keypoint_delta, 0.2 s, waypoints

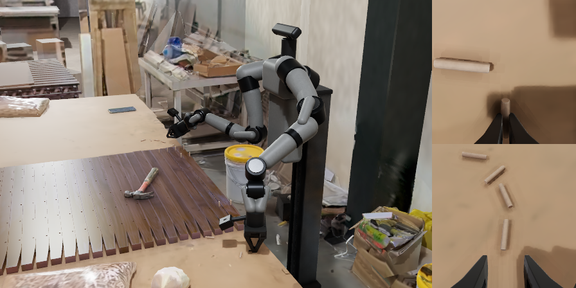R -230 779 2263, -69 57 45, 54 -1 84, 24. L 120 814 1283, 1 100 0, 6 0 100, 4. Camera 826, 0 34 94, 100 0 0

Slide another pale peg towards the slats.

R500500501498500494502500502 L498501499500499517499500486
